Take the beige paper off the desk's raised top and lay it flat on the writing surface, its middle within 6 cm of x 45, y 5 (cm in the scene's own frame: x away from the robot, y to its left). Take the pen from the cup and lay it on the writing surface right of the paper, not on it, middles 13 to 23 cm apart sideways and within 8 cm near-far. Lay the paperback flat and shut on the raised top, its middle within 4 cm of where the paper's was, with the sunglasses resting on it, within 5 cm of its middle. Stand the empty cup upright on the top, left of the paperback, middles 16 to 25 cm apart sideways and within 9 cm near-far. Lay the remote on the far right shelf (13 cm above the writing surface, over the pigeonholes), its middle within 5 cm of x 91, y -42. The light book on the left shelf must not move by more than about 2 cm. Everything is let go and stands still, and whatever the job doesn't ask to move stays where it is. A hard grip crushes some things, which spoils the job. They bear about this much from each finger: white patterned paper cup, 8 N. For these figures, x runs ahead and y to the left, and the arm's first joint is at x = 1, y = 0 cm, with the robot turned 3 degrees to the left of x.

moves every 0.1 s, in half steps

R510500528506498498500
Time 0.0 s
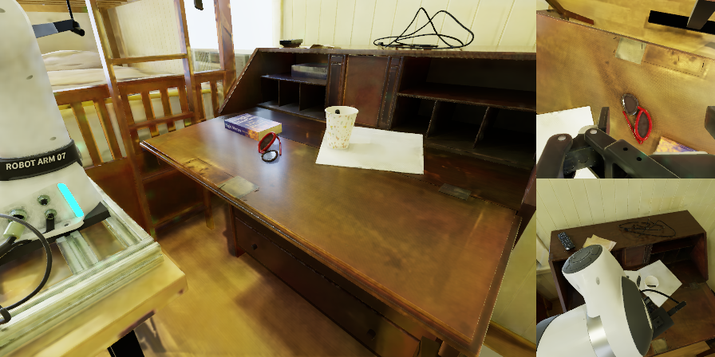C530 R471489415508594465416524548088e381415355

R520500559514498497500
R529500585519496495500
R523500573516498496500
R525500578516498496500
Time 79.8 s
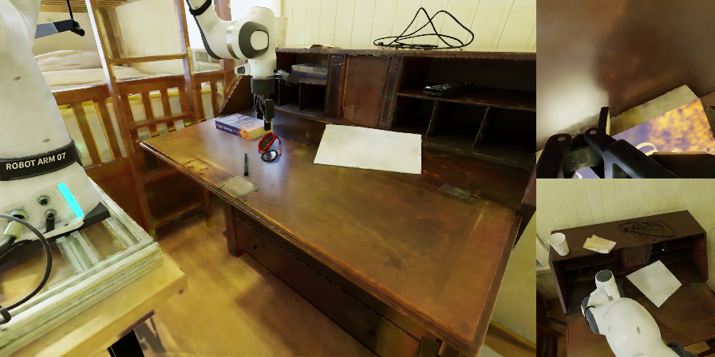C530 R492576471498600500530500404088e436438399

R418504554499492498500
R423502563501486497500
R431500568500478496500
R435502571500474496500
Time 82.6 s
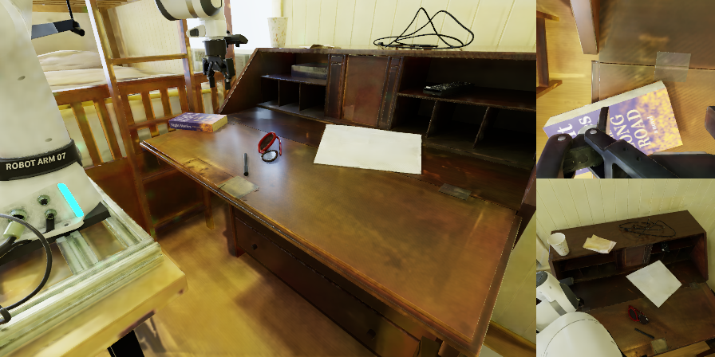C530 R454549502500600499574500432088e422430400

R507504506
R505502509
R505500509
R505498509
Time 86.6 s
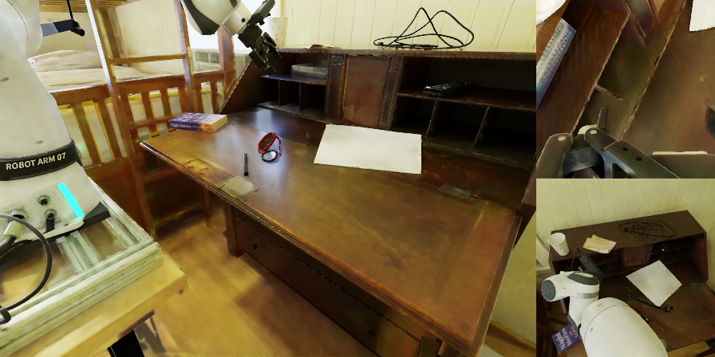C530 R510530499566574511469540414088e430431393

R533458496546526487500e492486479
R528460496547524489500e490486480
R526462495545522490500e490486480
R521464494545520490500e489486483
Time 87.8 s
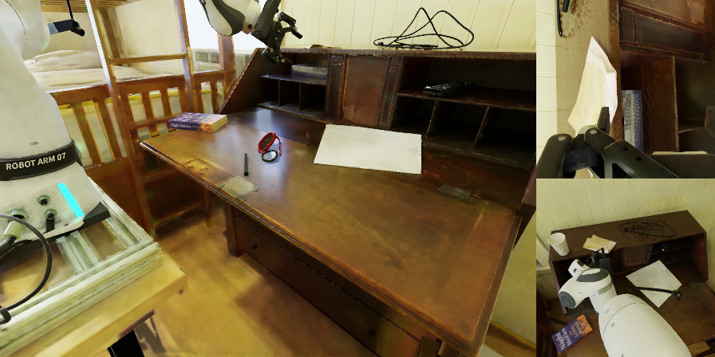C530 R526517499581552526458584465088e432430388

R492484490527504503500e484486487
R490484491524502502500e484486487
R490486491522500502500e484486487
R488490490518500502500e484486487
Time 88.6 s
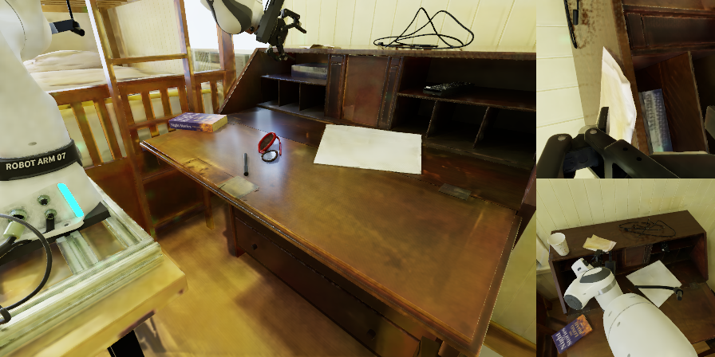C530 R529514499583546531457589483088e432430387

R479500489
R479500489
R479500489
R482500487
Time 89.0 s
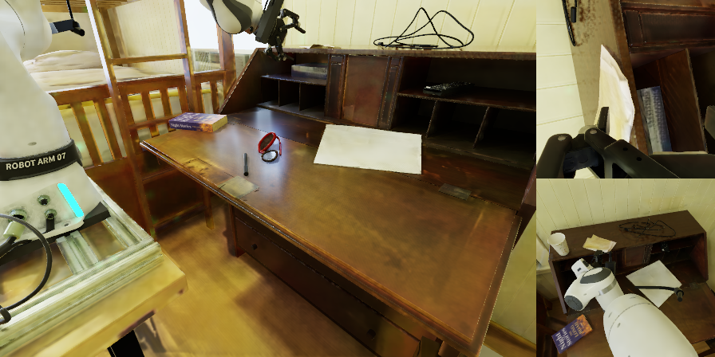C530 R527514499582547532456588483088e432429387

R487498488
R492498490
R496500495
hold
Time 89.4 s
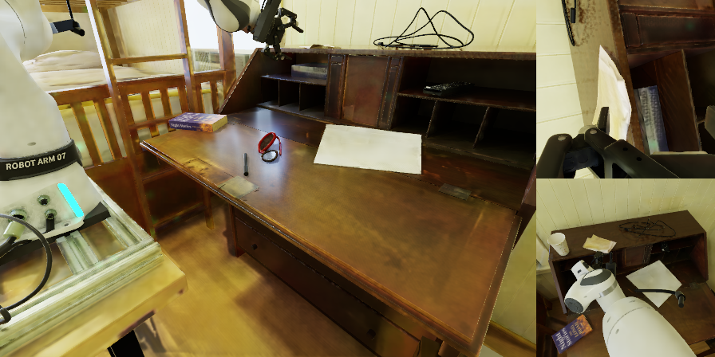C530 R526514497582547533456588482088e430428386

R503502501
R505502502
R503502503
R504502505
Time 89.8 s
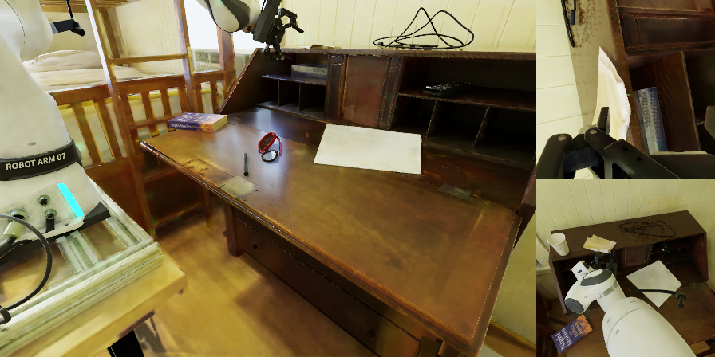C530 R526514497582547532456588482088e430428386

R502502506
R502502506
R502502506
R502500506
R502500506
R502500506
R502500506
R502502506
R502502506
R501504504
R501504504
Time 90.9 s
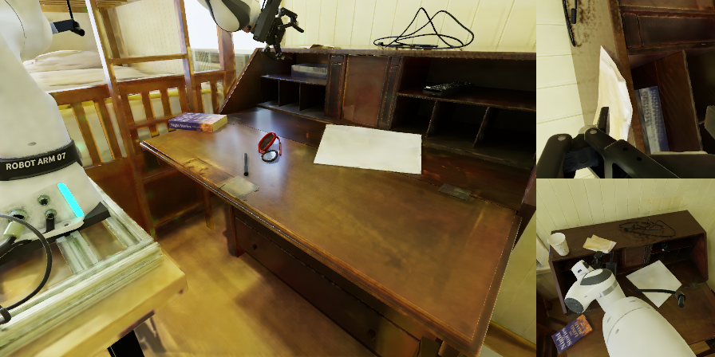C530 R526514497582547533456588482088e430428386

R501504502
hold
hold
hold
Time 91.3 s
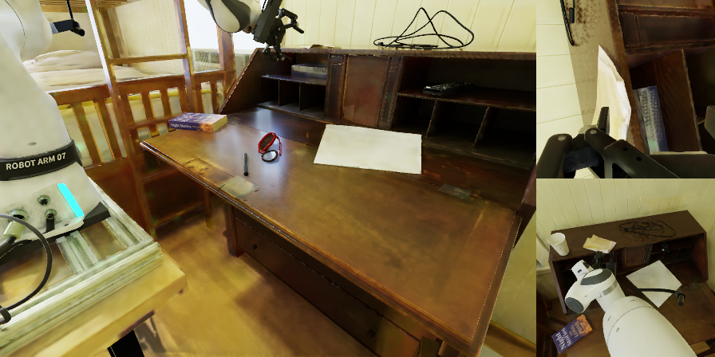C530 R526514497582547533456588483088e431428386

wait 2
R528500511
R555502522
R558504523
R564510528
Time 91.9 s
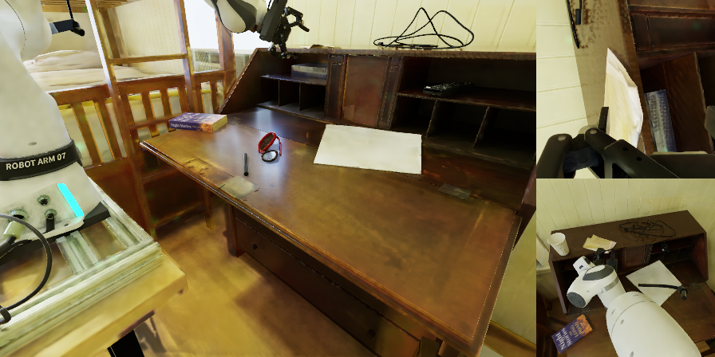C530 R532513499582547532457589483088e434431387

R564514529
R553512527
R541508523
R523506517501498502460
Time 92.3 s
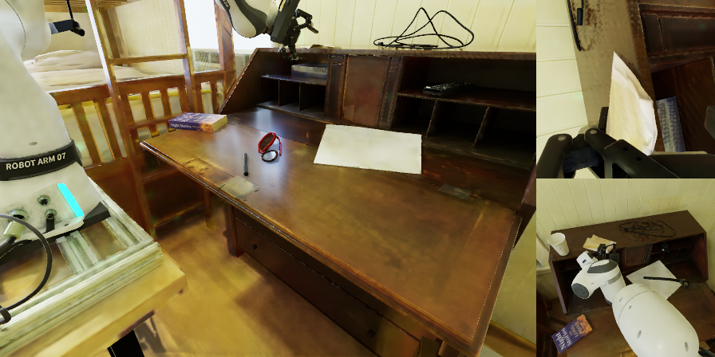C530 R539515502582547532457588483087e440435389

R511502513501498502460
R505500507500498500460
R501498504498500501460
R501500502498500501460
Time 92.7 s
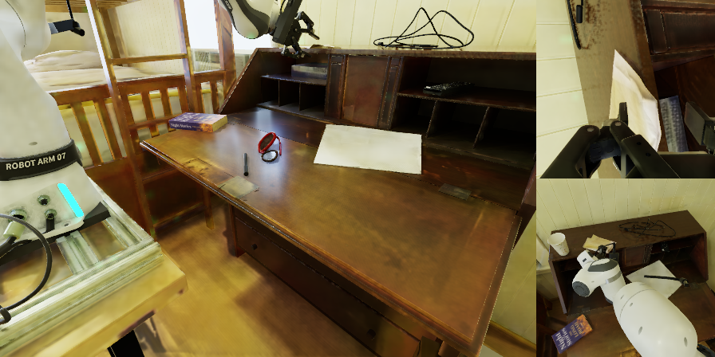C530 R540515503582547533456588483057e441437389

R500500500498500501460
R502500499500500500460
R502502499500500500461
R502502499500500500471
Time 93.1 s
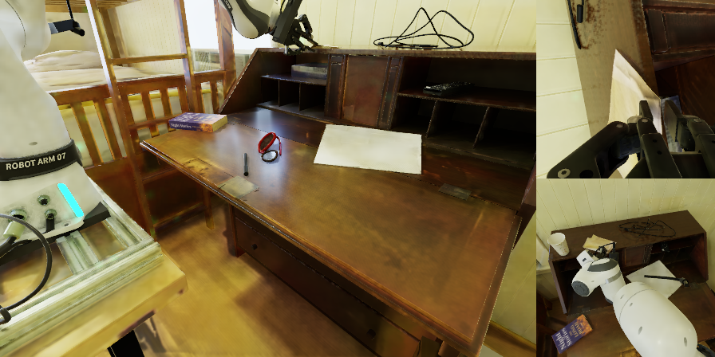C530 R540515503582547533456588483020e441437389

R500502500500500500480
R500500500500500500489
R500500500500500500490
R500500500500500500490
R500500500500500500490
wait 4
R495494498
R492488496
R486474490
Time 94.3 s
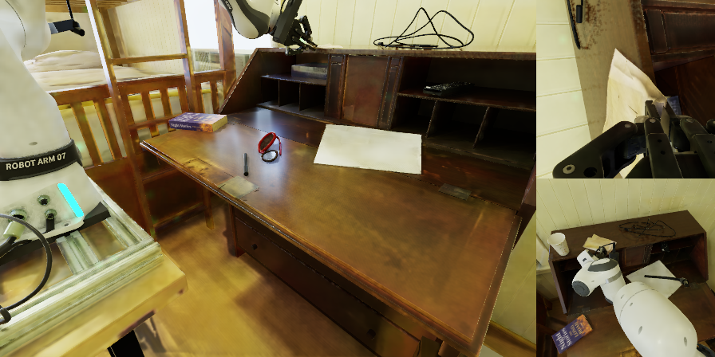C530 R540515503582547533456588483009e441436389

R478460487
R468440478
R459426470
R462442467
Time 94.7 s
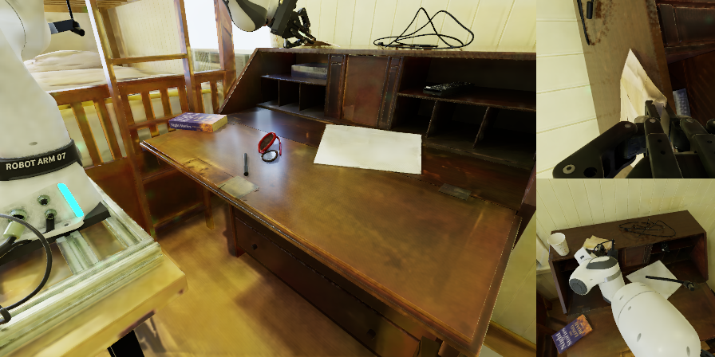C530 R538508504581547534456588484009e438434388

R468462465
R475486467
R482500468
R485502471
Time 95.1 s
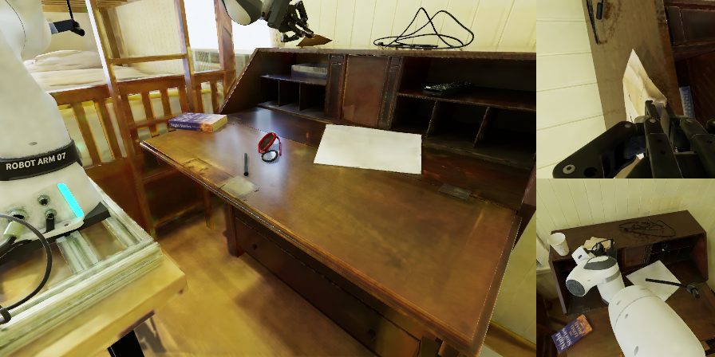C530 R536505503582547534457588483009e435431387

R487500475
R488496479
R490492485
R493494492
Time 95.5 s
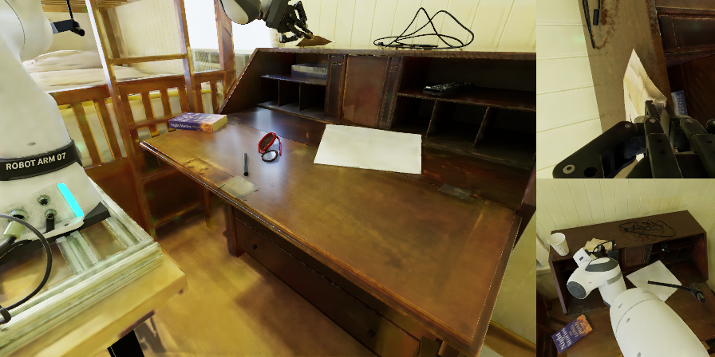C530 R535505500582547533456588482009e433430386

R495496498
hold
R501502504
R504502505
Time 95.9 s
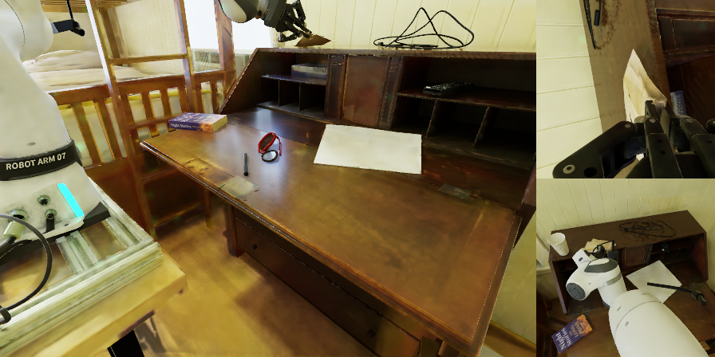C530 R534505499582547533456588482009e432429386

R506502504
R506502504
R506502504
R504502505
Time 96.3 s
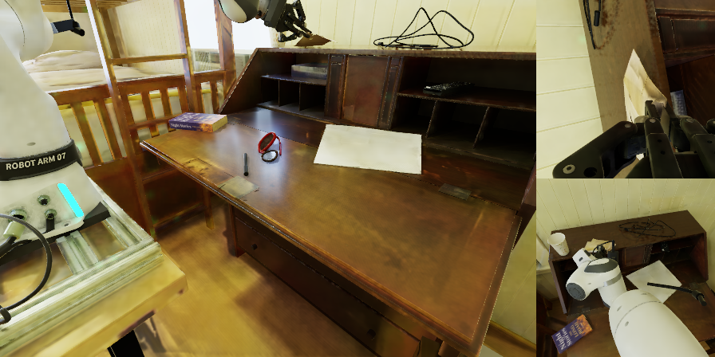C530 R534505499582547533456588483009e432429386

R504502505
R504502505
R504502505
R504502505
R504500505
R504500505
R503500503
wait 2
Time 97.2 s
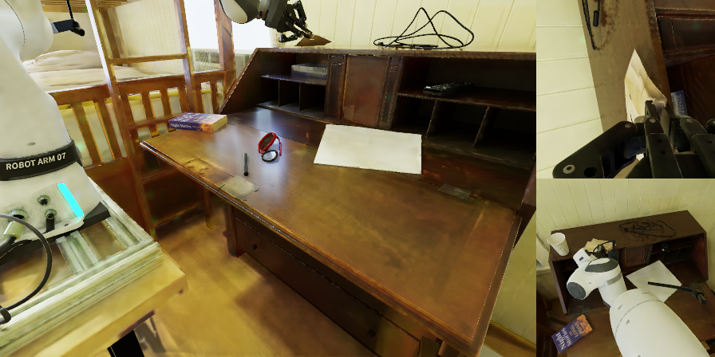C530 R535505499582547533456588483009e433430386

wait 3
R477506483500508500491
R455516465498518501490
R433524446499526503490
R434520443498526501490
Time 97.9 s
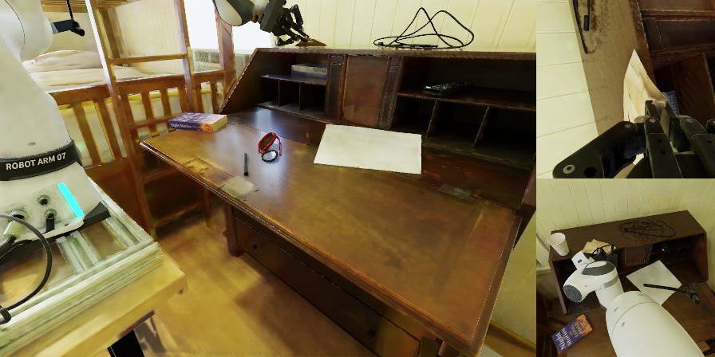C530 R531509498583549529453587486009e431429386

R426514432497528499491
R423512420497530499490
R418516411497532499490
R430510421497526499491
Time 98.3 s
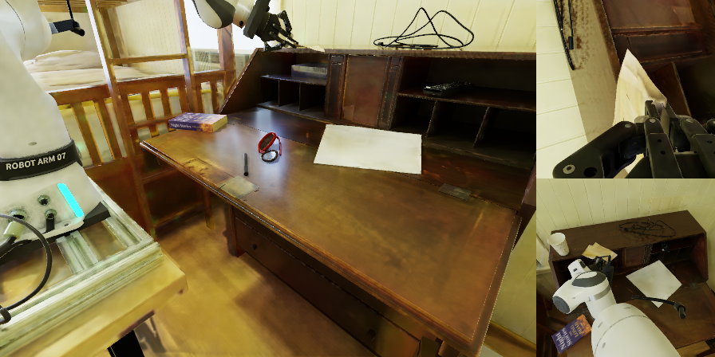C530 R523512493584550520451587490009e426426386

R430512419497526497490
R427516418497528499491
R419522415497530499490
R432516427499524496490
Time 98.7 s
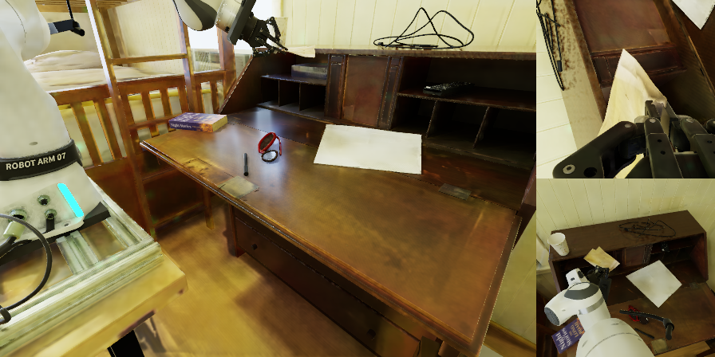C530 R512517485585551510449586496009e419422386

R429516428499522496491
R427518425499522496491
R421522418497524497491
R434514431499520496491
